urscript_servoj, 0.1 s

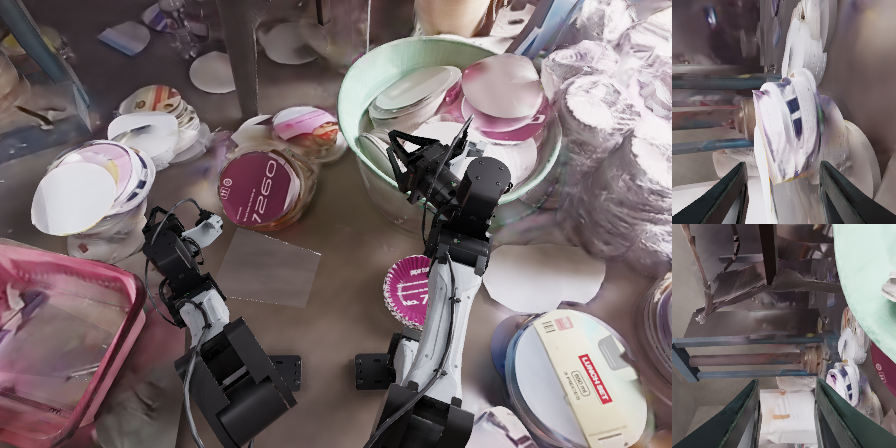R joints -21 50 43 7 -56 90, 302 -122 358, 82 57 0, -1 1 -100, 35. L joints 36 58 13 33 7 88, 279 333 166, 85 48 -22, -16 -16 -97, 45. Camera -157 -16 884, 50 -1 -86, -2 -100 0
servoj([-0.3665, 0.8774, 0.7495, 0.1193, -0.9759, 1.5769]) # right
rq_move(164) # right
servoj([0.6318, 1.0202, 0.2192, 0.5780, 0.1151, 1.5393]) # left
rq_move(138) # left

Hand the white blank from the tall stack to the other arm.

rq_move(163) # right
servoj([0.6631, 1.1608, 0.2295, 0.7709, -0.0725, 1.4498]) # left
rq_move(136) # left
